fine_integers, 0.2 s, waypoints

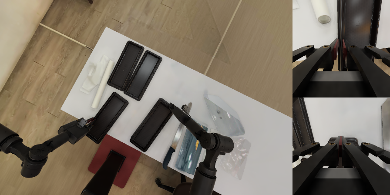R 724 -166 49, 24 34 -91, -15 -91 -38, 0. L 428 211 28, 27 -4 -96, -16 -99 0, 11. Camera 642 -36 885, 7 3 -100, 46 -89 1
72369,-16578,4882,-27418,2778,-2990,0,42834,21130,2776,30817,-2467,4270,1126

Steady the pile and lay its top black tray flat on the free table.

72366,-16580,4895,-27419,2777,-2986,0,42836,21151,2295,30854,-2545,4215,0
